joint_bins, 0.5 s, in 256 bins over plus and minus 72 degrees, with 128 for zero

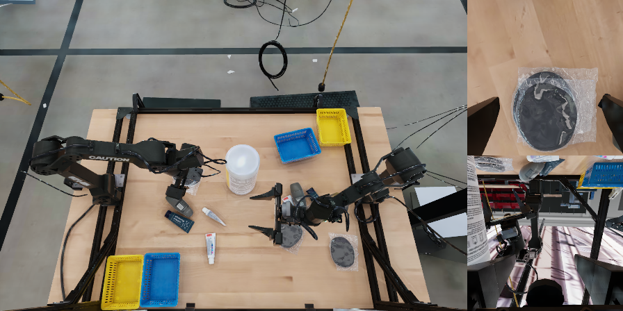R joints 23 101 28 73 28 0, -93 -41 168, 7 100 1, -100 7 -1, 80. L joints 8 84 55 -45 -7 27, 54 165 92, 14 -26 -96, -93 29 -22, 79. Camera -280 15 1011, 41 0 -91, -1 -100 0

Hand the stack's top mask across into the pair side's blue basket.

132 156 149 134 129 129 255 145 145 144 104 138 147 254
